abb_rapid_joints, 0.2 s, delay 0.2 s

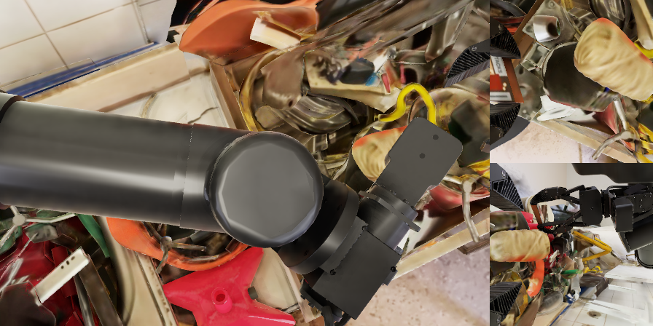R joints -41 -83 56 -89 -69 -20 87, 355 -290 290, -13 96 -26, 99 13 0, 84. L joints -100 9 -98 -118 157 28 71, 251 -128 208, 18 -22 -96, -78 -63 0, 54. Camera 156 22 792, 36 -8 -93, -22 -97 0
T_ROB_R: MoveAbsJ [-40.7,-82.9,55.6,-89.0,-68.8,-19.7,87.3], vmax, fine, tool0;
T_ROB_R: g_MoveTo 83.6;
T_ROB_L: MoveAbsJ [-100.2,9.5,-97.7,-117.9,157.4,28.5,70.9], vmax, fine, tool0;
T_ROB_L: g_MoveTo 54.5;

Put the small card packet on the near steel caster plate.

T_ROB_R: g_MoveTo 83.8;
T_ROB_L: MoveAbsJ [-97.4,5.4,-100.3,-114.6,153.3,27.3,69.5], vmax, fine, tool0;
T_ROB_L: g_MoveTo 13.9;
